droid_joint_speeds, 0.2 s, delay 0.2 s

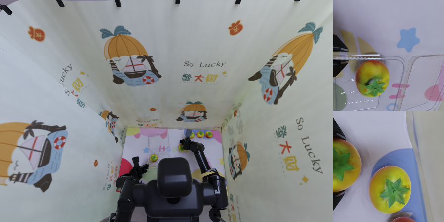R joints -3 -10 17 -88 -65 54 -58, 408 -155 27, 31 -6 -95, -26 -96 -2, 73. L joints 47 17 10 -124 42 53 -1, 200 218 51, 43 -36 -82, 2 -91 41, 12. Camera 55 16 1454, 44 1 -90, -3 -100 -2

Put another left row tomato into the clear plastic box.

[0.04, 0.00, -0.11, -0.23, -0.20, 0.17, -0.26, 0.51, 0.00, 0.00, 0.00, 0.00, 0.00, 0.00, 0.00, 0.97]
